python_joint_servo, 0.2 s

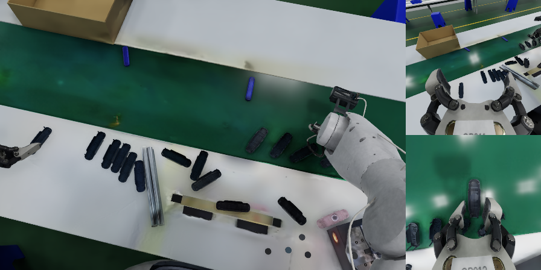R joints 18 -79 -79 -68 83 17 15, 606 -278 16, 45 -10 -89, -21 -98 0, 39. L joints 108 -73 -145 -119 18 -50 -66, 357 440 249, 89 -37 -26, -39 -92 -1, 126. Camera 135 -21 975, 37 9 -92, 23 -97 0
right.servo_j([0.315, -1.374, -1.378, -1.180, 1.452, 0.292, 0.263])
right.gripper.move(0.039)
left.servo_j([1.892, -1.267, -2.537, -2.074, 0.308, -0.873, -1.150])
left.gripper.move(0.126)

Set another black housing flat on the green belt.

right.servo_j([0.329, -1.373, -1.381, -1.188, 1.451, 0.293, 0.272])
